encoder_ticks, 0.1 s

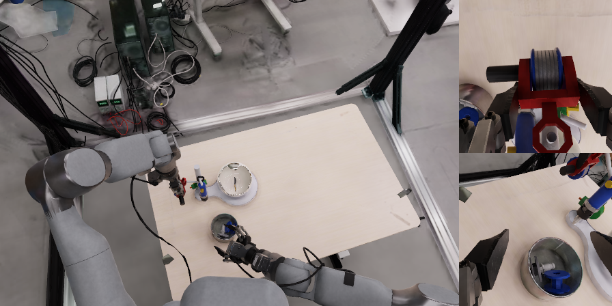R joints -26 30 -56 130 26 -23 12, 327 37 150, 50 68 -54, 87 -34 37, 78. L joints -56 -67 128 -86 93 -25 -33, 501 193 127, -1 -17 -99, 93 36 -7, 50. Camera 35 15 1315, 46 1 -89, 6 -100 2
1752,2386,1415,3528,2342,1791,2182,78,1415,1282,3505,1068,3102,1768,1676,50

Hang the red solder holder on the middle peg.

1752,2386,1415,3528,2342,1791,2182,80,1424,1275,3500,1074,3098,1766,1679,9
